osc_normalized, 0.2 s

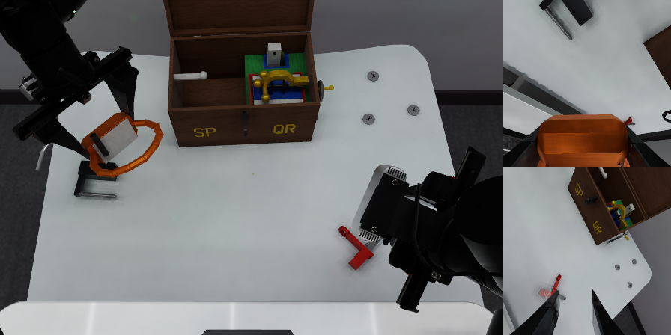R 166 -164 227, 61 37 -70, 78 -44 45, 30. L 302 182 183, -31 -24 -92, 74 -67 -7, 72. Camera 5 2 691, 43 -2 -90, -5 -100 0

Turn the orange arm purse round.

[-0.024, 0.051, -0.007, -0.046, -0.027, 0.073, 0.32, -0.110, -0.077, 0.010, -0.026, 0.081, 0.019, -0.40]
